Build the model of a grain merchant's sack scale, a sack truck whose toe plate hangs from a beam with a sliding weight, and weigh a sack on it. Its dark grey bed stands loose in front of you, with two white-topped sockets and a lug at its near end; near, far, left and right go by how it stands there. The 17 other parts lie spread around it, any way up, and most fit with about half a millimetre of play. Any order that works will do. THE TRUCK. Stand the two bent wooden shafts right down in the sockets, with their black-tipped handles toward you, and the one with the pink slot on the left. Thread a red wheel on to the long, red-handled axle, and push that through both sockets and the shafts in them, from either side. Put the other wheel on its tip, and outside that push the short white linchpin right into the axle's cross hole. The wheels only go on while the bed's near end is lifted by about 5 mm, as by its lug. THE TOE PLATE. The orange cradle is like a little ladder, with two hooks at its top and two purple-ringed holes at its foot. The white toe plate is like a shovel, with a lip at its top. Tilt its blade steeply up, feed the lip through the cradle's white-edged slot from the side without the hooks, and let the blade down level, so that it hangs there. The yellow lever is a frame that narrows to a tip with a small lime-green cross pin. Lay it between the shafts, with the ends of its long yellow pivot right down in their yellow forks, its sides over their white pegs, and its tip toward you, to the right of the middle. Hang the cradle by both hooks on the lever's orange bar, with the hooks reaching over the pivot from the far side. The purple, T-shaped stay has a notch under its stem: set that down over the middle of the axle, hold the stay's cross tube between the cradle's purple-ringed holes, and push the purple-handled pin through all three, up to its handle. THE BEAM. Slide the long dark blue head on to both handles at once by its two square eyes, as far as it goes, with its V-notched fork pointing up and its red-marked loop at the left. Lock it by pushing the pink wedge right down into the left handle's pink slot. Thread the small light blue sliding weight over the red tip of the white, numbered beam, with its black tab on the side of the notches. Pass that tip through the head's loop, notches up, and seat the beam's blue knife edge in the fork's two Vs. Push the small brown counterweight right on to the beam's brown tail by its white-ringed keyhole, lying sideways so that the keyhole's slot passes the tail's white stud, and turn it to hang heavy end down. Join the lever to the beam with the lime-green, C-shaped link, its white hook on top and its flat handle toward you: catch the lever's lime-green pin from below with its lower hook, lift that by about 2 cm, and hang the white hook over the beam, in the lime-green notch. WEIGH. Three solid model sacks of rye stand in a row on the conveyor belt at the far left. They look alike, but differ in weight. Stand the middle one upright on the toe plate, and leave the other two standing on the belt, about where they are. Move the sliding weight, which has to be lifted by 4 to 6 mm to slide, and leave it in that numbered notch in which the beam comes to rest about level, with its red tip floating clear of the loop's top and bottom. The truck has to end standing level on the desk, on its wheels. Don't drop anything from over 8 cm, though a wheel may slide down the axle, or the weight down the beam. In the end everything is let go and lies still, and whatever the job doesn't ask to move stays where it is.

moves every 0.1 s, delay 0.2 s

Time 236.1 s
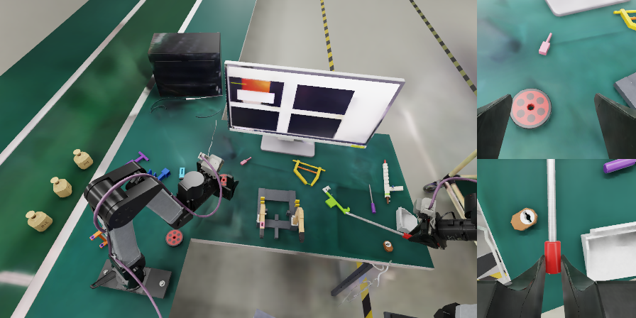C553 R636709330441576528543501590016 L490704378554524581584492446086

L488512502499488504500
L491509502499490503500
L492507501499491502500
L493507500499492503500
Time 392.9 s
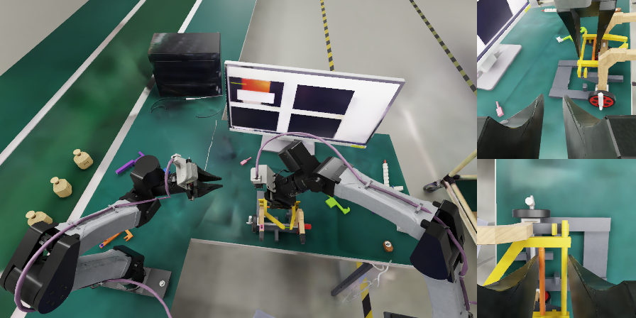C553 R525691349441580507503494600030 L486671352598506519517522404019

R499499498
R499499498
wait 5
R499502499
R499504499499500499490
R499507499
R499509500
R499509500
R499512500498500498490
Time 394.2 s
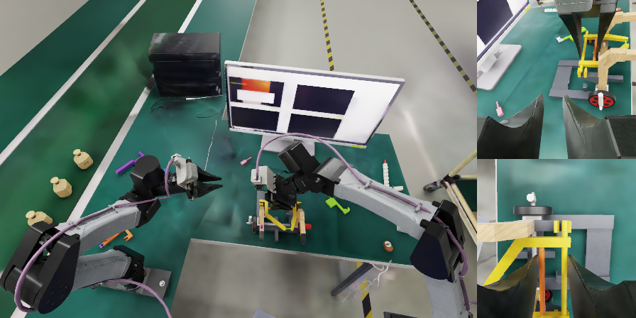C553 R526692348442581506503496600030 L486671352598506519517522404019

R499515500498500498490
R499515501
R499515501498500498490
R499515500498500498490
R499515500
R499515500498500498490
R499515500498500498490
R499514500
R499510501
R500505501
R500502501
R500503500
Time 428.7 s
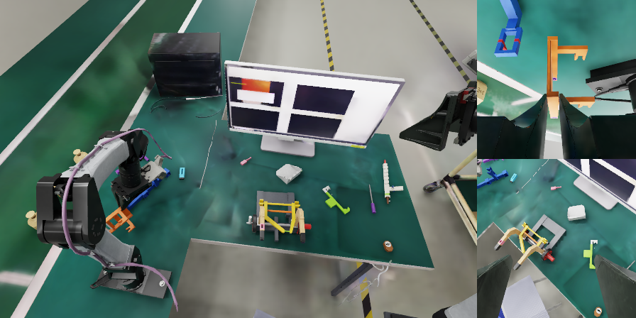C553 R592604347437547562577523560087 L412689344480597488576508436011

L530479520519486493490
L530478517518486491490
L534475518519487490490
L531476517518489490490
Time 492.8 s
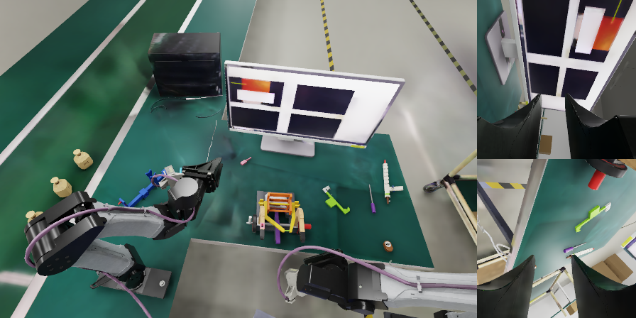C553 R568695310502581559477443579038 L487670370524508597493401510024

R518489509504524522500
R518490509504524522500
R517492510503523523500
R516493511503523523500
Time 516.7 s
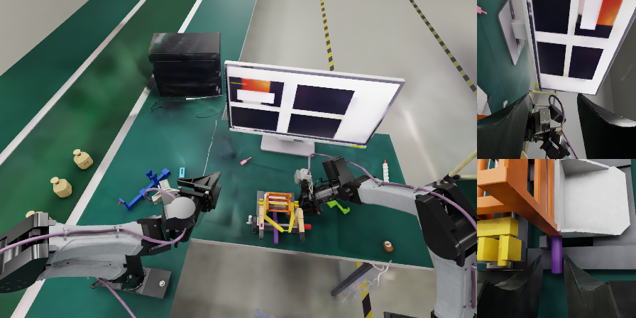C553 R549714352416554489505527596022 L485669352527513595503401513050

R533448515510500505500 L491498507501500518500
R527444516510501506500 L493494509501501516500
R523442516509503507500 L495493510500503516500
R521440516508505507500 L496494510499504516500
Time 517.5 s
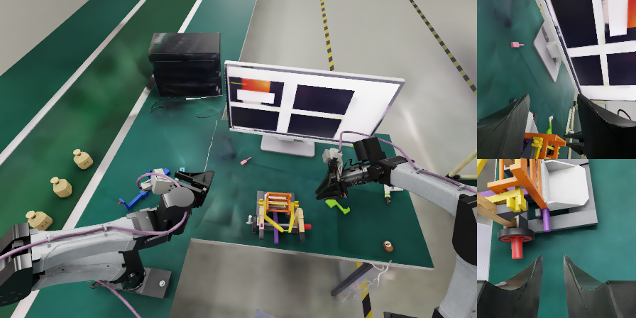C553 R565694360414551498512524596022 L480672356521523595537408515050

R516449507505506505500 L498494507500504510500
R516448504504506505500 L498496506499505511500
R518448501502507505500 L495498508497505514500
R521443503502508505500 L492497510497506516500
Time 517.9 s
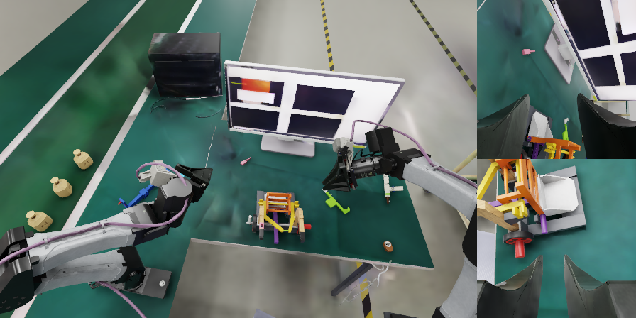C553 R569683362413549504517522596022 L477673359519528594549414516050

R517451501503506505500 L497496507498505511500
R517450499504506505500 L496498506498506512500
R519450496503506505500 L493499507497507514500
R522446496503507505500 L490498509496507515500
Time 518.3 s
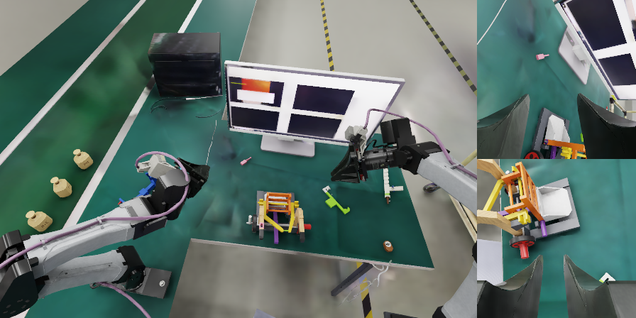C553 R573672364412547510523523595022 L474673362518534592560422517050

R522442495504508505500 L487497509495509518500
R521443492504507505500 L483497509494510520500
R516457492503505504500 L480498509493512522500
R511471493502503503500 L480499508492514522500
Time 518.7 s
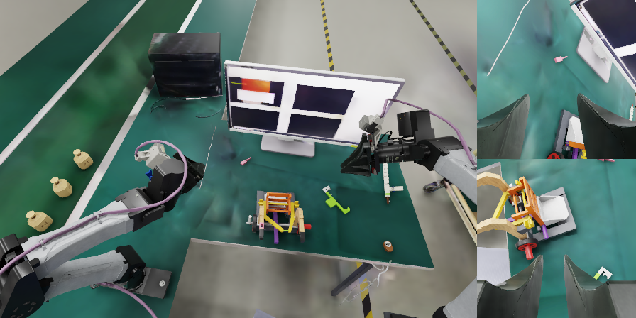C553 R578660364412544517530523593022 L468674365514544589574436520050

R508482493 L480501506492516522500
R507485493 L479502505491517521500
R507485494 L479504504491518521500
R507485494503501501500 L479504504491519520500
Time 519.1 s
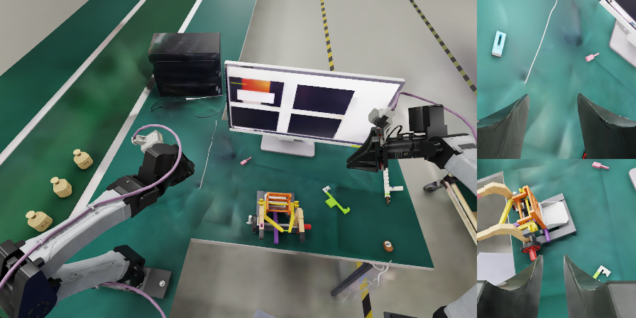C553 R579657364412543519531524592022 L458675367511556582588456518050

R506485495503500501500 L478507504491521519500
R504489496 L477508504490522518500
R501495499 L477511503490523517500
L478512503490524516500
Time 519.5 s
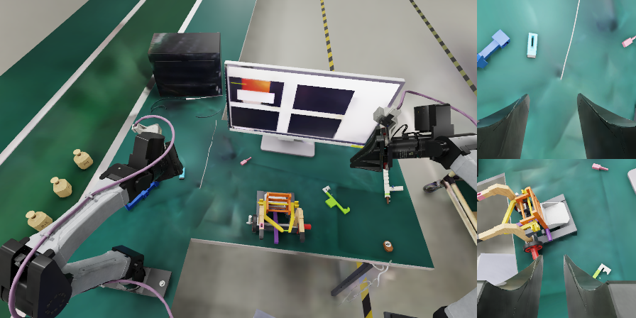C553 R581653362411542520532523592022 L447679369509568572597477510050

L477516503491525515500
L476518504491526514500
L475520503491528512500
L474521504492529511500
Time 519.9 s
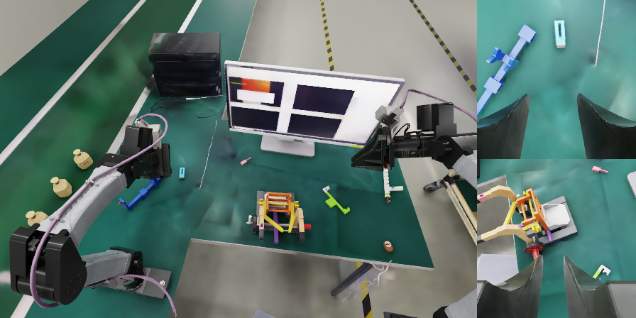C553 R581653362411542520531523592022 L437685369510579560600493494050

L474522504493530508500
L474522503494531507500
L485513503497524504500
L487512504499524502500
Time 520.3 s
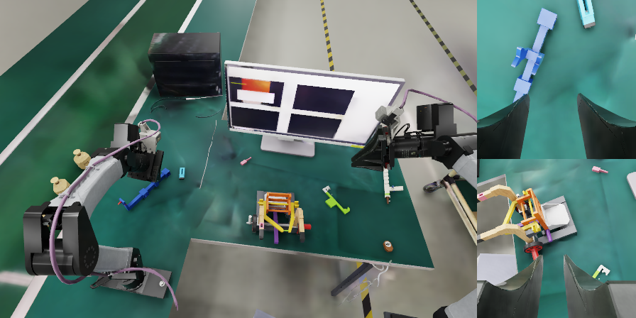C553 R581653362411542520531522592022 L425694369514588546596500471050

L485513506500523500500
L488511505500519499500
L495512509501517499500
L500510515502515498500
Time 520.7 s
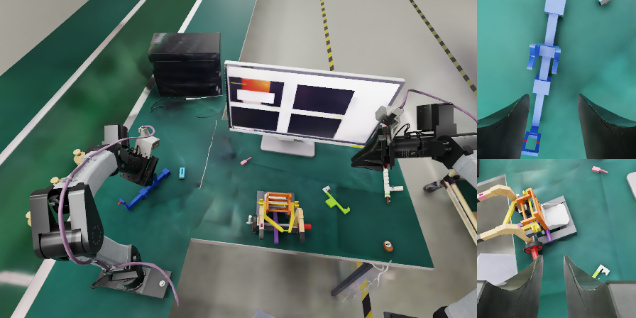C553 R581653362411542520531522592022 L418700370520590539589500454050

L500512517502513498500
L500508513503509498500
L504503512503506498500
L506501513503504498500
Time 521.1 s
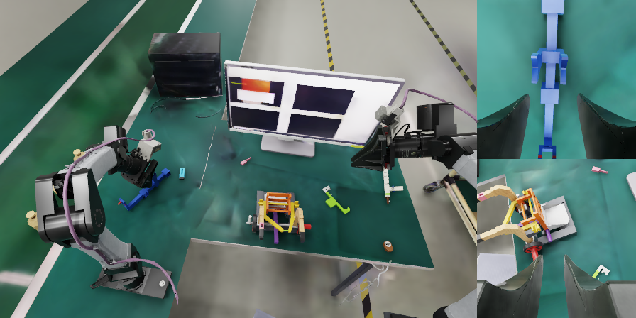C553 R581653362411542520531522592022 L417705373525590535583499444050

L507502512502503498500
L508502511502503498500
L510501511502503498500
L511501512502502498500
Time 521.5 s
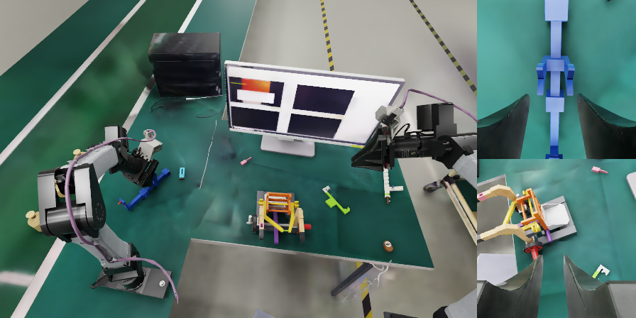C553 R581653362411542520531522592022 L417706375526590536582499443050

L510502512
L508500509
L506499506
L505498505
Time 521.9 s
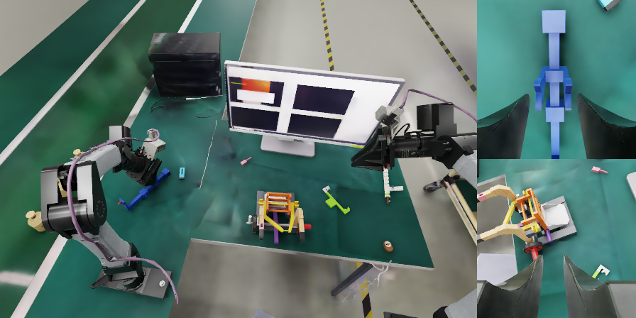C553 R581653362411542520531522592022 L419707377526590536581500441050

L504498505
L504498505
L504499504
L503499503
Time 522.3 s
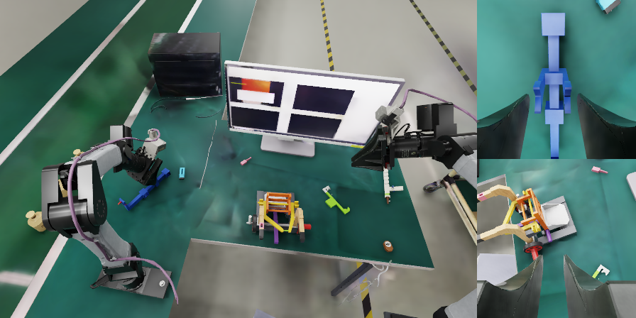C553 R581653362411542520531522592022 L419707377526589536581500441050

L503500501
L501500501
hold
hold
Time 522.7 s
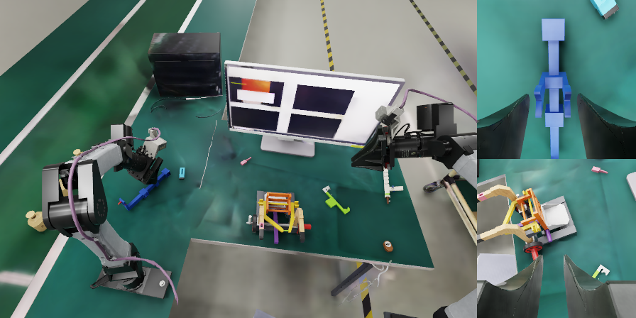C553 R581653362411542520531522592022 L420707378528589537581499441050

hold
hold
L500505501
L500511503
L501516501
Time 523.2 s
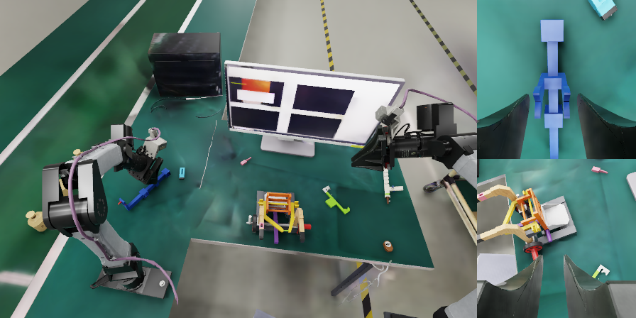C553 R581653362411542520531522592022 L420707379528588537581499441050

L502518497
L503516493
L503516490496500500500
L503517489496500500500
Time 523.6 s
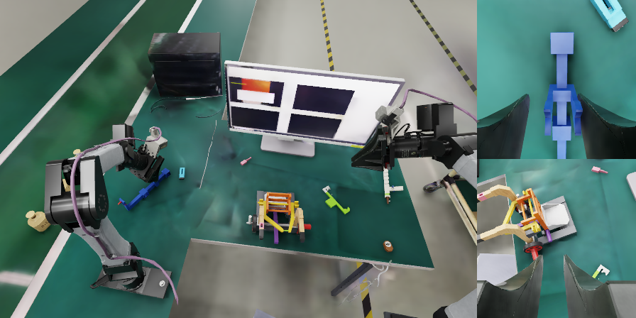C553 R581653362411542520531522592022 L420709382528587540581501441050

L502518489496500500500
L502518489496499500500
L502518489496499500500
L502517489496499500500
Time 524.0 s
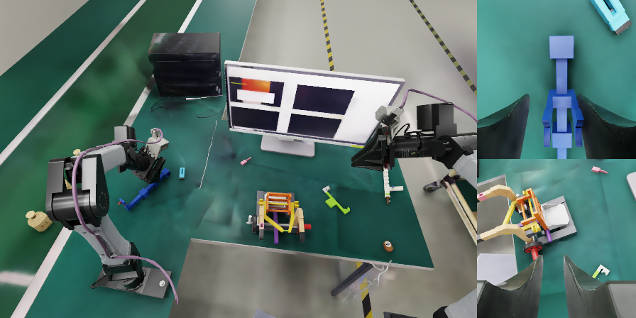C553 R581653362411542520531522592022 L420712383528587540581502441050

L502515488495500500500
L501512487495500500500
L501510488496500500500
L501509488496500501500
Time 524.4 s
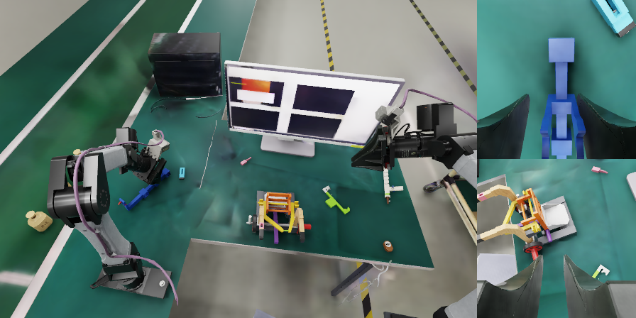C553 R581653362411542520531522592022 L421713383528587540581501441050

L501509488496500501500
L501509488496500500500
L499508490497499501500
L499505493
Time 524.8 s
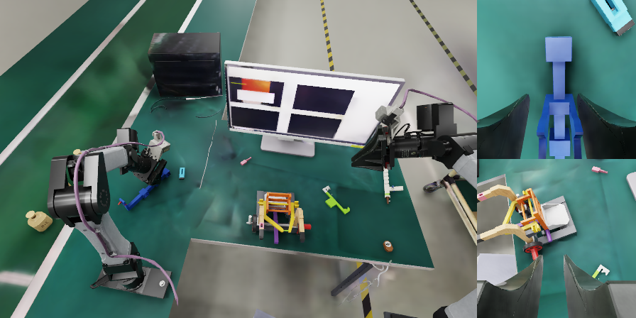C553 R581653362411542520531522592022 L421715382528588538580500441050

L498502496
L498500500
hold
hold
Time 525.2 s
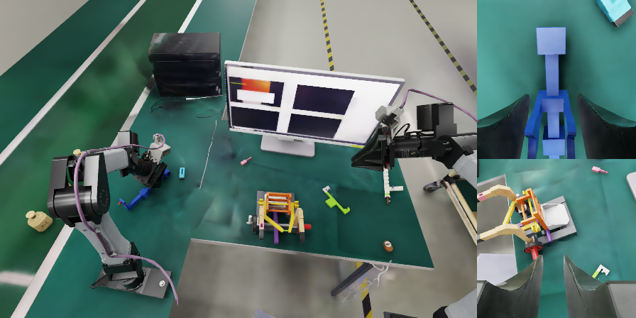C553 R581653362411542520531522592022 L421716380528589537581499441050

hold
hold
hold
L501499501500500500460
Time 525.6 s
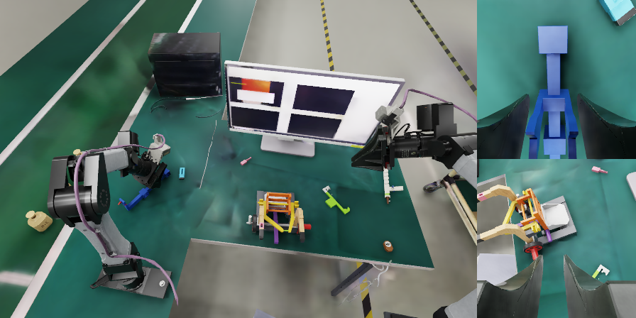C553 R581653362411542520531522592022 L421716380527589537581500441050

L501499500500500500460
L500499501500500500469
L500499501501500499472
L500499501501500500472
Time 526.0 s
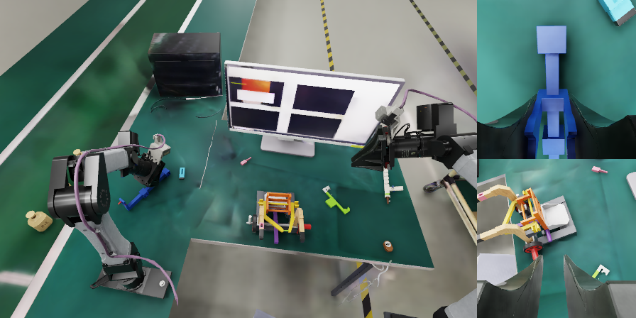C553 R581653362411542520531522592022 L421716380527589537581500441030

L500499500500501500471
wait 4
L500487500
L500475499
L513458504502503500490
L526445512505506501490
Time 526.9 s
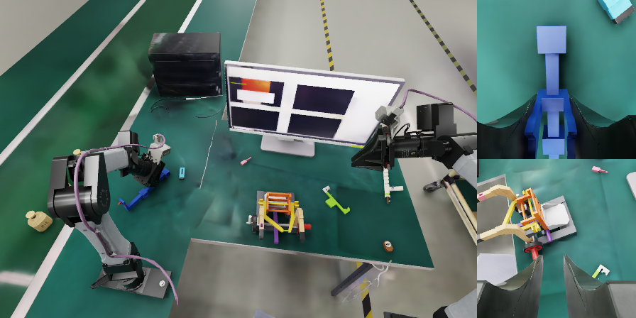C553 R581653362411542520531522592022 L421715377528591532581496442030

L542439516508510501490
L550443512507511501490
L552448503505511501490
L552450498505510501490
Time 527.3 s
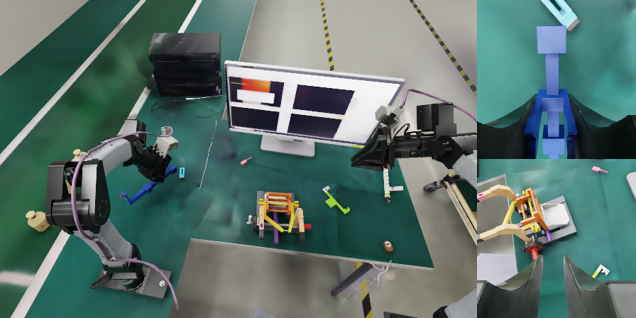C553 R581653362411542520531522592022 L434700377531591528573496432030

L551449493505510500490
L550448489506510500490
L543454488506508500490
L536460487506506499490
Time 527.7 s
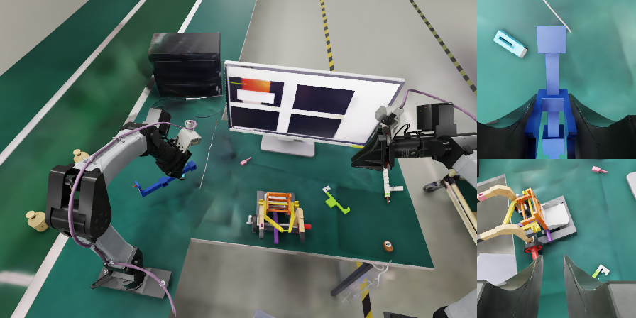C553 R581653362411542520531522592022 L449689373534591522562496422030

L531465487505505499490
L521472493504503499490
L522472492505503499490
L525472488504504499490
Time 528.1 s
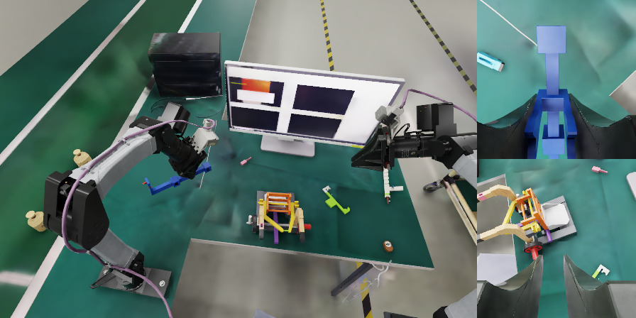C553 R581653362411542520531522592022 L463679366537591518552496415030

L531469483504506499490
L523472489505504498490
L522474489505504498490
L524475484505504499490
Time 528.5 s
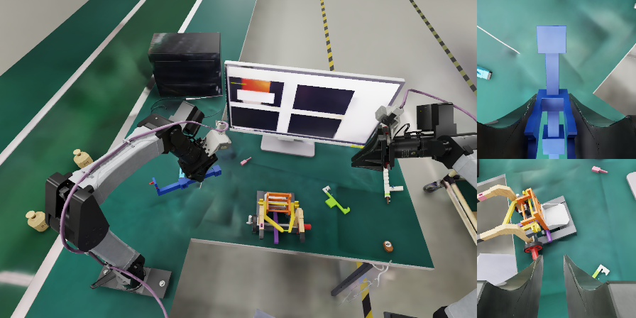C553 R581653362411542520531522592022 L471674360538591515544496410030

L530473480505506498490
L522476486504504498490
L521477486504503498490
L524478483504504498490
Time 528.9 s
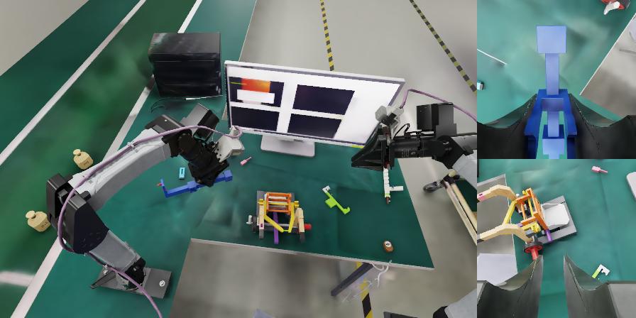C553 R581653362411542520531522592022 L478670354539591512537497407030

L530479477504506497490
L522483484503504498490
L522485483502504498490
L524485481503504498490
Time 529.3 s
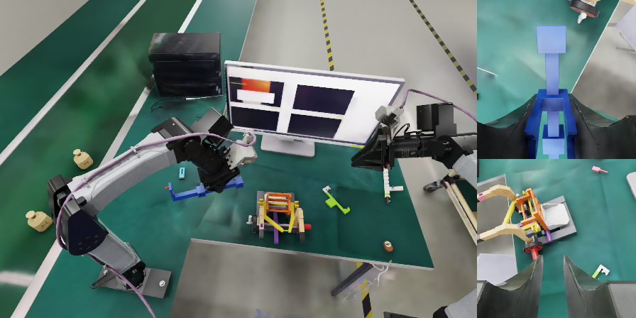C553 R581653362411542520531522592022 L487666345541591509527497404030

L530486476502506498490
L523490483501504499490
L523493484501503500490
L525495480501504500490
